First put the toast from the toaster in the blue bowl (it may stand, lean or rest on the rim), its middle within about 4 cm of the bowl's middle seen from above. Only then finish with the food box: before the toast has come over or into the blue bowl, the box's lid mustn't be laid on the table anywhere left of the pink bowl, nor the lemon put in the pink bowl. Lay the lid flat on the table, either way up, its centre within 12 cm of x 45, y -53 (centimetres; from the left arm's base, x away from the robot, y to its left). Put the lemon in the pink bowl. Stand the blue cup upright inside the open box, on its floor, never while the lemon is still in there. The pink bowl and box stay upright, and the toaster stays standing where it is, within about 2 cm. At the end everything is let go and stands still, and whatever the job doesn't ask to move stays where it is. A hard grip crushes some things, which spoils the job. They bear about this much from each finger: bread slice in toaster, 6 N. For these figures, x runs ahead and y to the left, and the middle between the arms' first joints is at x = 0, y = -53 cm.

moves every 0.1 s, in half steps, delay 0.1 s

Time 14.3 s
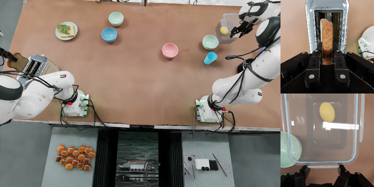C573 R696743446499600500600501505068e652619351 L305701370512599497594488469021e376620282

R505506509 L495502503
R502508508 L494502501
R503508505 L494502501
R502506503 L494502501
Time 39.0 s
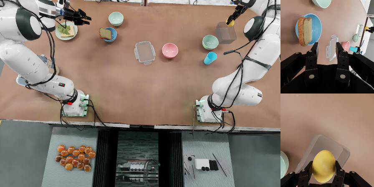C573 R694746485499600499584501555054e660642375 L409721464579559518557419513039e375613355

R376480441
R356478430502504496490
R343482419502506496490
R341484413502506496490
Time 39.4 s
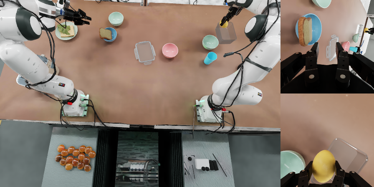C573 R676744479498600499583502556054e654634370 L409721464579559518557419513039e375613355

R345490411502506496490
R348492413504506495490
R352496416504508495490
R353496417504508495490
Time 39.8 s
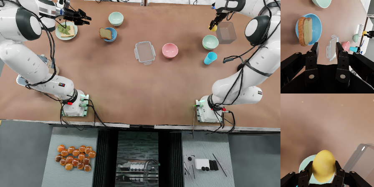C573 R651743467498600498583503556054e646624361 L409721464579559518557419513039e375613355

R355496421504506495490
R355494424505506497490
R357494427507506496490
R356492430507506496490
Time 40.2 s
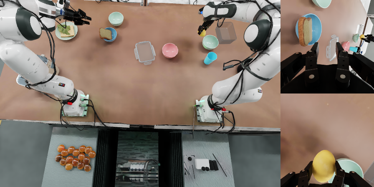C573 R627743456499600497583503556054e639619353 L409721464579559518557419513039e375613355

R356492430507506496490
R355492432505506497490
R356492434508506498490
R356492437508508498490
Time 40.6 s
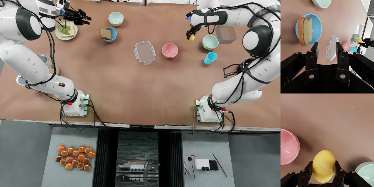C573 R602743444499600497583503556054e633616347 L409721464579559518557419513039e375613355

R357492439508508498490
R355492440506506499490
R372512448506506499490
R387532458506506499490
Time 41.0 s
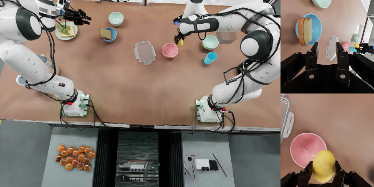C573 R579743433499600497583502556054e628615344 L409721464579559518557419513039e375613355

R427570478506506499490
R456602496506506499490
R479614512505506501490
R488614519504508502490
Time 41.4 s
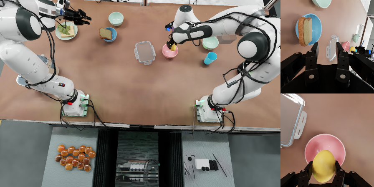C573 R568750426501600499583500556054e625617346 L409721464579559518557419513039e375613355

R492592521501508502490
R492570521503506501490
R489550521503506501490
R487540524505506501490
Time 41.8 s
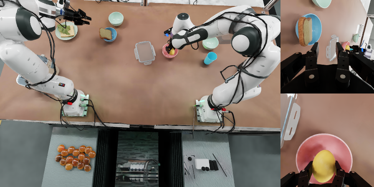C573 R568763425500600498583501556054e623621354 L409721464579559518557419513039e375613355

R487528524505506501490
R487520524504506500490
R488514523504506500490
R488512523504506500490
